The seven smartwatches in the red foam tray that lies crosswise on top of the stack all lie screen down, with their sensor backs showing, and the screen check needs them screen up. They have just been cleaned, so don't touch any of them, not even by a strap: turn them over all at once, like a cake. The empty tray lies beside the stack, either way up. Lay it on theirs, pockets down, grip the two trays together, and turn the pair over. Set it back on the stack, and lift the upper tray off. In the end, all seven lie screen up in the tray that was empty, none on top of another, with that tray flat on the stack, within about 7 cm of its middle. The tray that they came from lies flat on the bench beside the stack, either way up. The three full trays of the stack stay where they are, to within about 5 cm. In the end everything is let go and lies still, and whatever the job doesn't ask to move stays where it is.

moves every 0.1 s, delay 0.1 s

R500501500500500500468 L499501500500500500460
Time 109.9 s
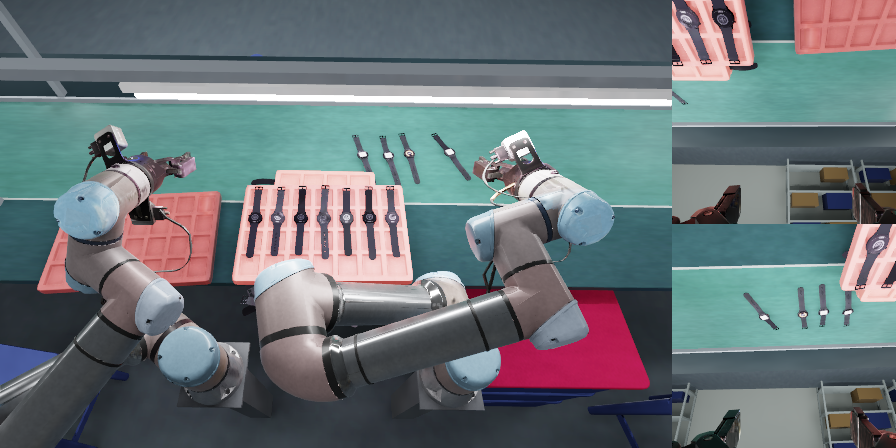C558 R590658392499553585400497501088 L406657394500553585400500500087

R499501500500499501468 L498502501500500500460
R498506500498498504468 L492507504498499499460
R496510500496496507490 L485512507497499498490
R492518501492493513484 L471523513493498496473
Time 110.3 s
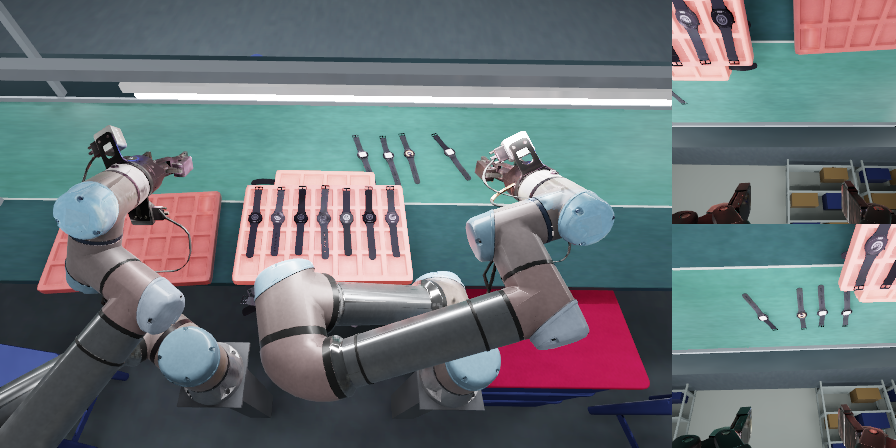C558 R590658392498553584400495500064 L406658394500553585400500500066

R488525501489489518500 L459532518491497494487
R484535501485485525500 L444545525488496492500
R480543500483482530500 L431553531485495490500
R477549500480479535500 L421560535484494489500
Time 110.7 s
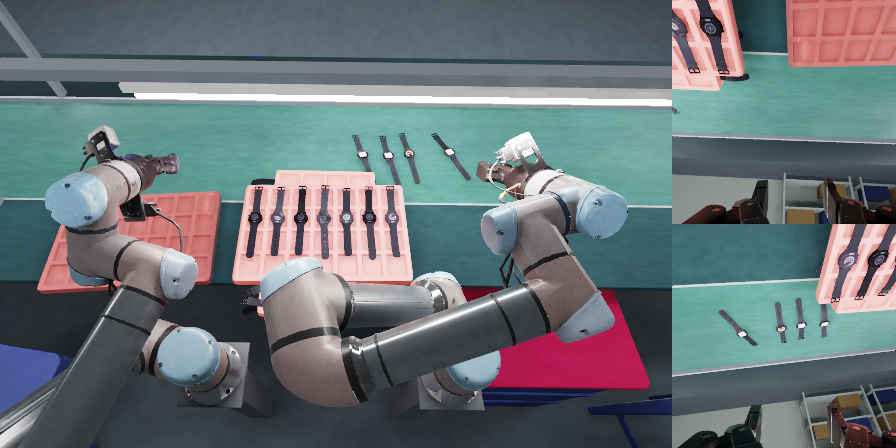C558 R587664392483559579402481493056 L397665398500560580400504497047

R475552500479478538500 L414565537482493488500
R474553500478477539500 L411568538482493488500
R474554500477476540500 L409570538481493487500
R474554500477476540500 L409570538481493487500
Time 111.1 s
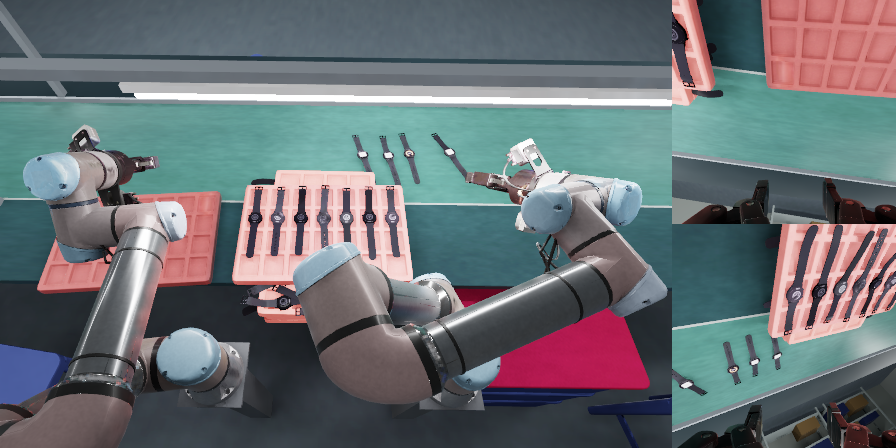C558 R582677392451560563415450483056 L378680407502571570401512491046

R474554499477476540500 L408571538481493487500
R474553499477476540500 L409572538481493487500
R474552499477476540500 L409572538481493487500
R472550500477476540500 L409572538481493488500
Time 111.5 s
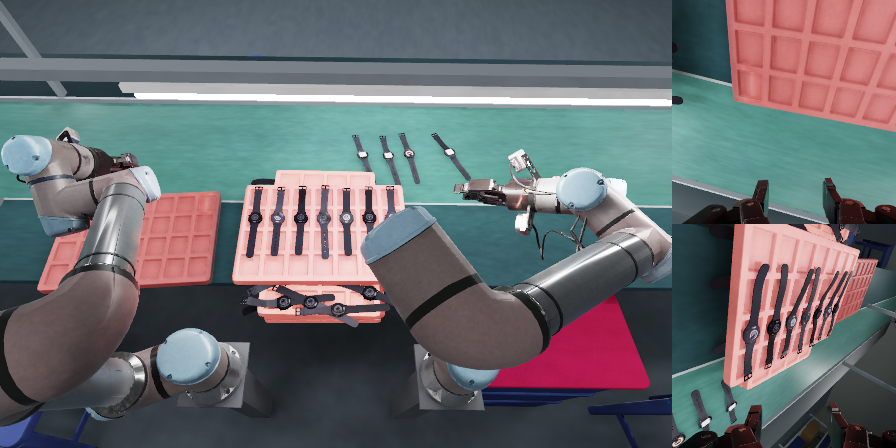C558 R575690393422548540441422480056 L357697417506581558403519482046

R469547500477476540500 L410572538481493488500
R467541500478478538500 L410572538480493488500
R466535500480479535500 L410572538480493487500
R470526500483483529500 L410572538480493487500
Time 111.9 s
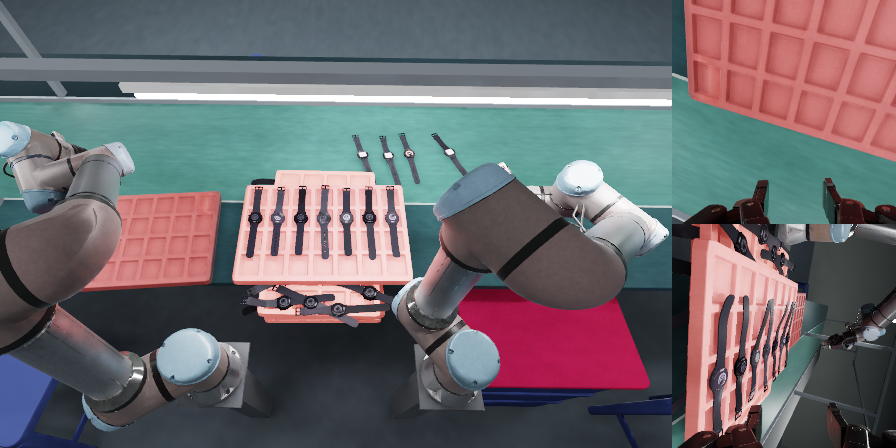C558 R568701393404524516474404488056 L335714427511589544407525473046

R474519500487486523500 L410572538480493487500
R481512500491491516500 L413571537481493488500
R487508500494494511500 L415569536481493488500
R492504500496496506500 L424562532483494490500
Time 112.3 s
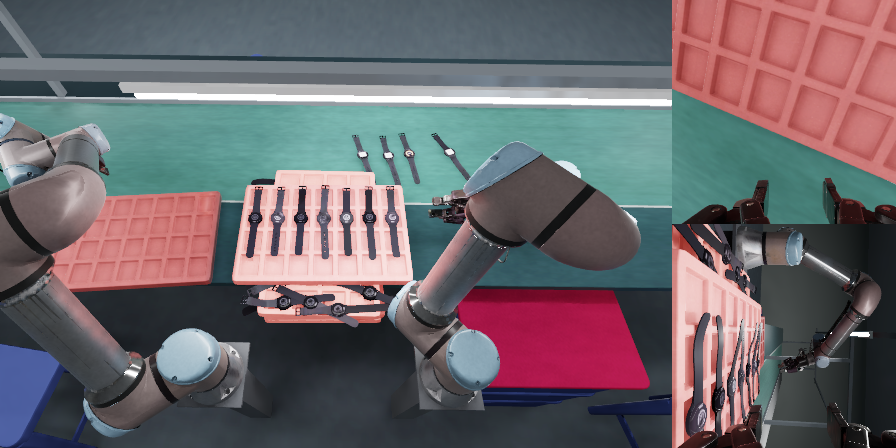C558 R562706393400504502496400498056 L314731437519594530412529463046

R496502500498498503500 L432555528485495491500
R498501500 L448543521489496493500
L460533515491497494500
L474522509494498496500
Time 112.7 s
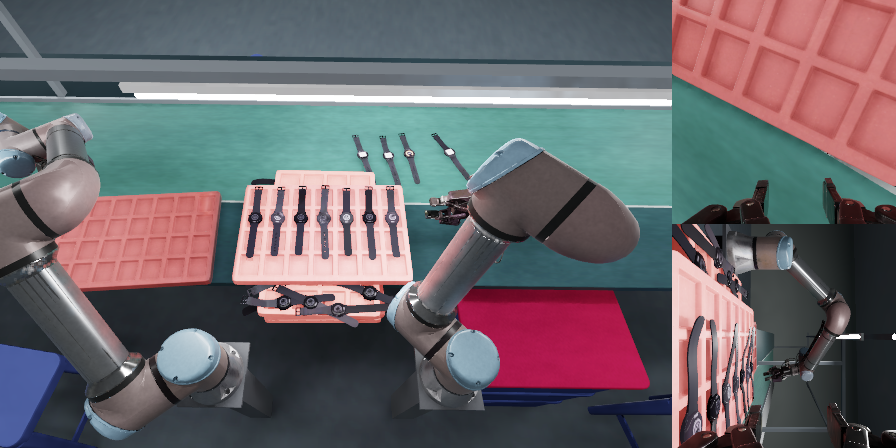C558 R560707393400500500500400500056 L298744445525595519416531456046

L484514506496499498500
L491508503
L495505501
L497503500
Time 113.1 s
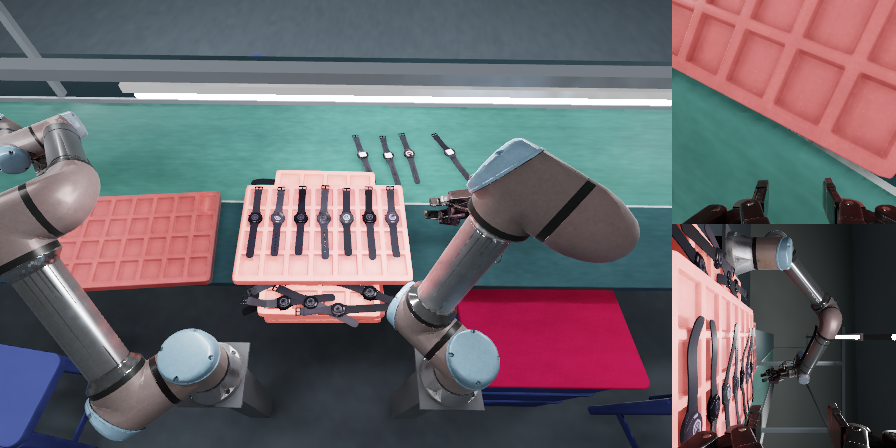C558 R560707393400500500500400500056 L293748446527595515417531453046

L498502500
hold
hold
hold
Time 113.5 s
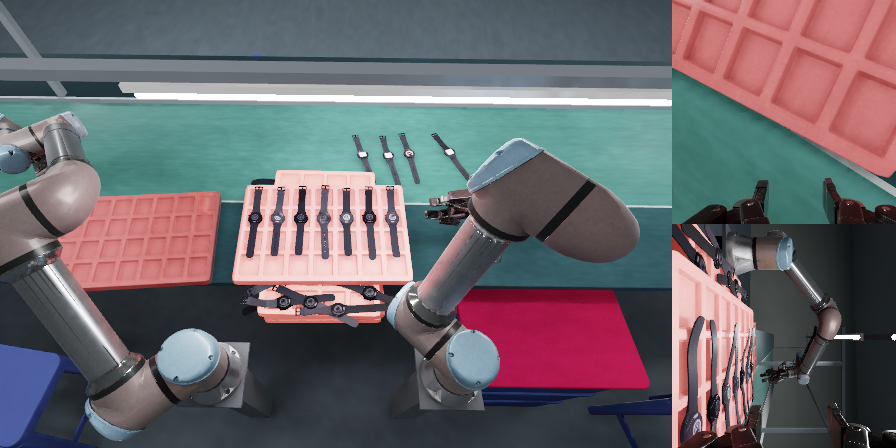C558 R560707393400500499500400500056 L292749447527595515417531453046

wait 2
L500501500
L500503500
L499512501
L497521501
L496530498
L495535494
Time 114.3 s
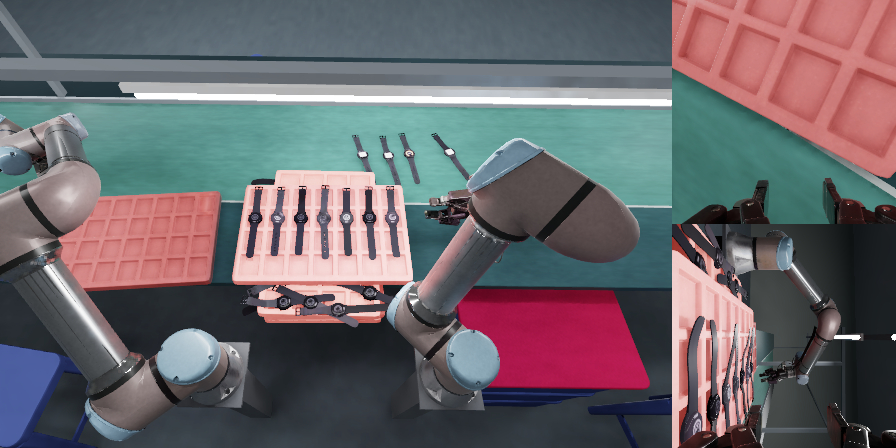C558 R560707393400500500500400500056 L292751447527595515417530453046

L494531479
L493525465
L490516445
L488508430
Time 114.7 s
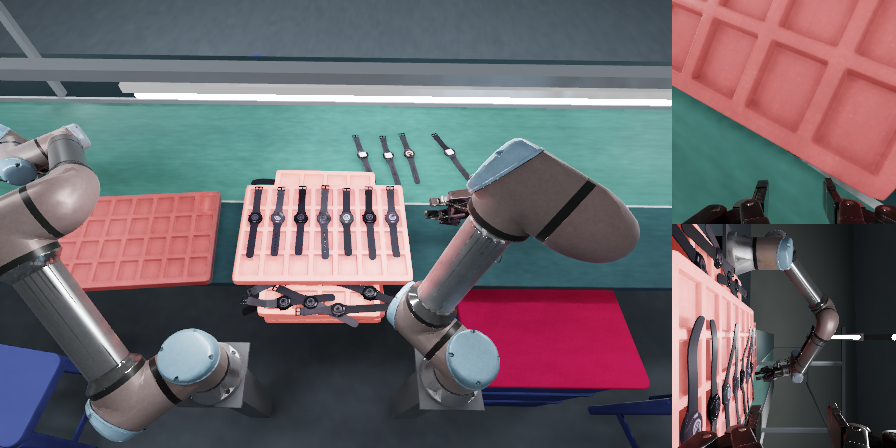C558 R560707393400500500500400500056 L291759443527595514417531453046

L487502416
L488500407
L491499404
L494498403
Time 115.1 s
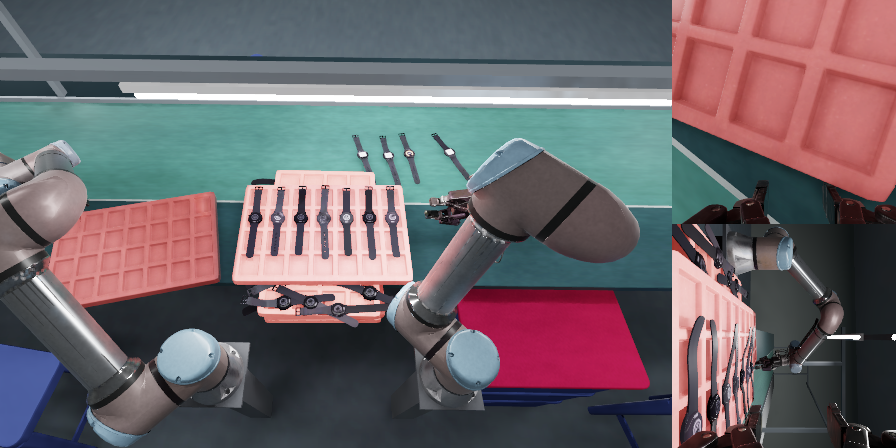C558 R560707393400500500500400500056 L287760424527595514417531453046

L497497415
L499496426
L498489446
L496483462
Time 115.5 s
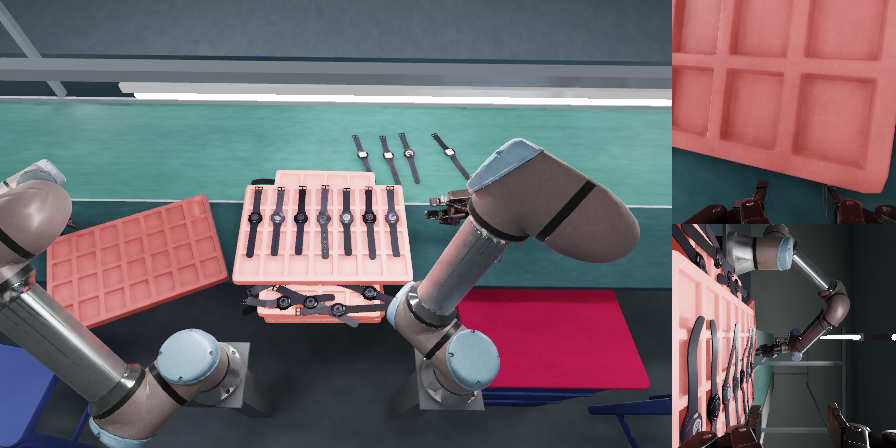C558 R560707393400500500500400500056 L286760403527595514417531453046

L493475469503500496500
L491469471505500492500
L491472457511500481500
L492476443517501471500
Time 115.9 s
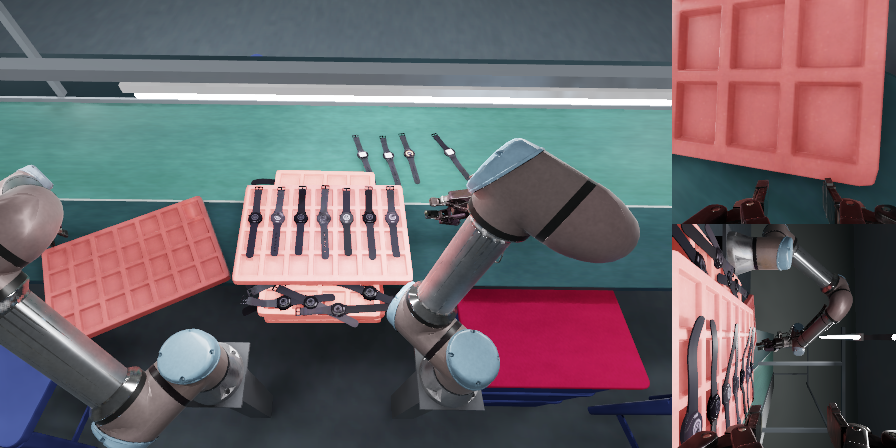C558 R560707393400500500500400500056 L284756394530594516418534454046

L494483426522501461500
L496491413526502454500
L497495406528501450500
L497497404530501448500
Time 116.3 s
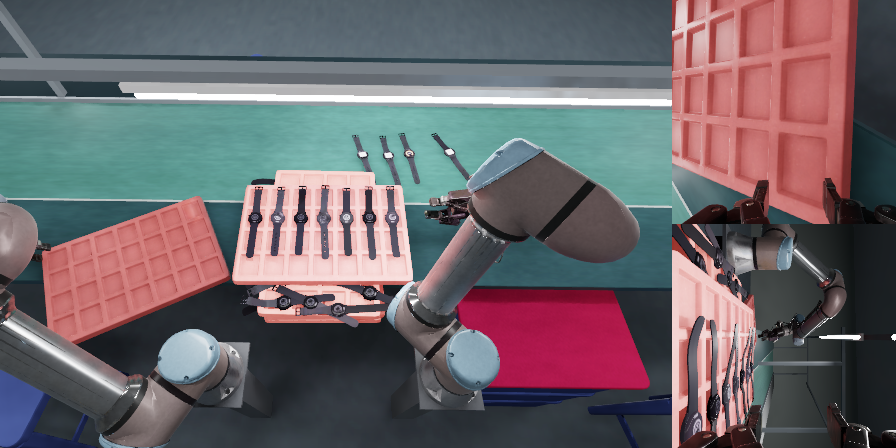C558 R560707393400500500500400500056 L283752377557578528432563462046

L499504414529500450500
L501510425527500453500
L505519443524499458500
L508527457522499462500
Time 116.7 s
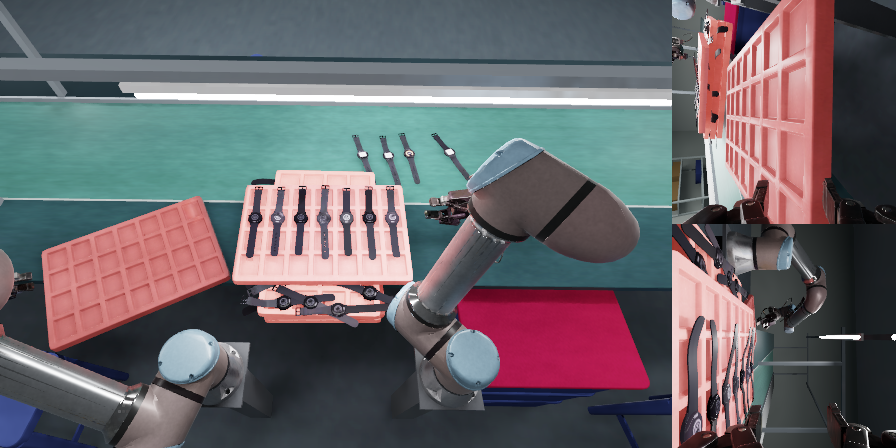C558 R560707393400500500500400500056 L282753356583540540465592481046

L508528471518499469500
L508527481515500474500
L506520488510500482500
L504514493506500489500
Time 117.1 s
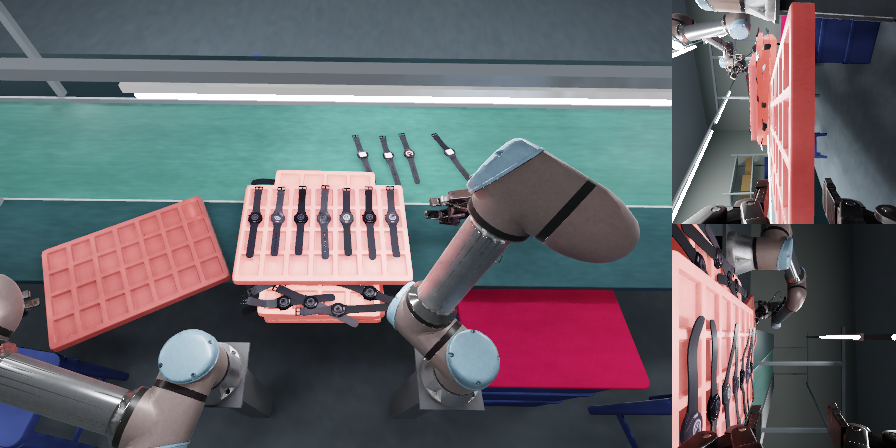C558 R560707393400500500500400500056 L284759348589509544492600496046

L503508496503500494500
L501504498502500497500
L501502499
hold
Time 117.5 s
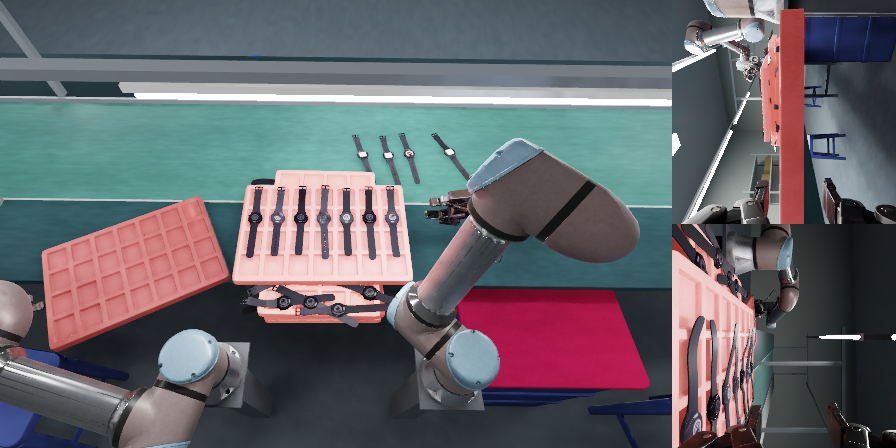C558 R560707393400500500500400500056 L285762346590501544500600500046

hold
hold
hold
hold
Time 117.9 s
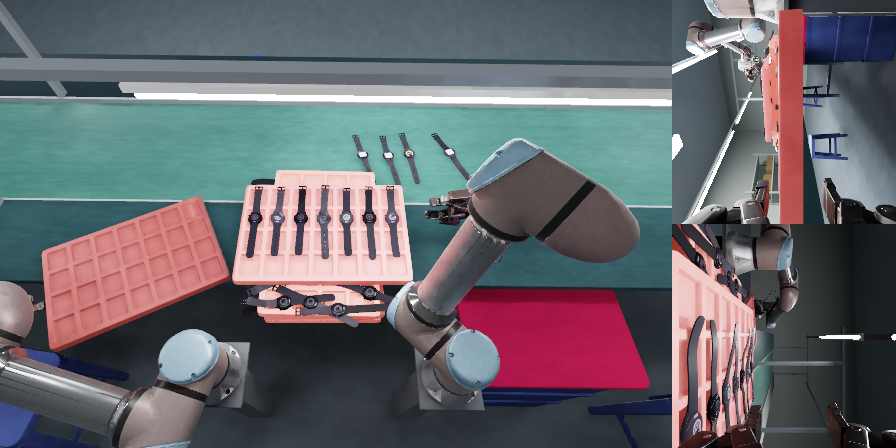C558 R560707393400500500500400500056 L285762346590500544500600500046

hold
L502499501
L504499502
L514498507
L523496511
L532495517
L538496520
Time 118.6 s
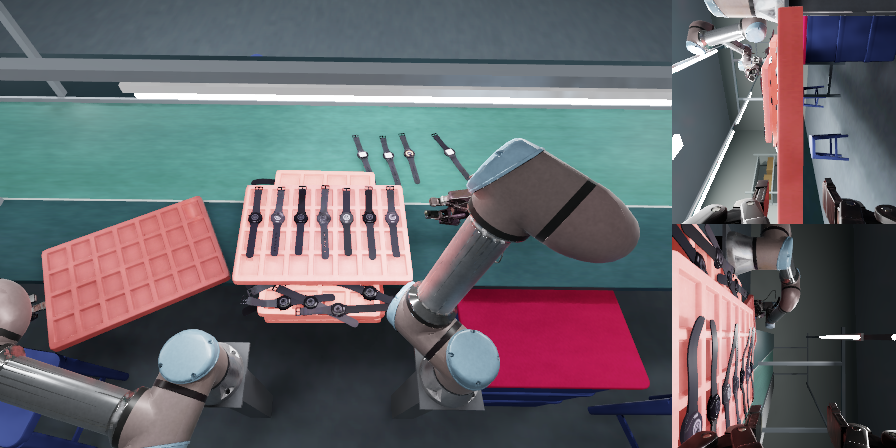C558 R560707393400500500500400500056 L288762347590499544501600500046

L534497518
L528497515
L519497510500500500460
L511497506500500500460
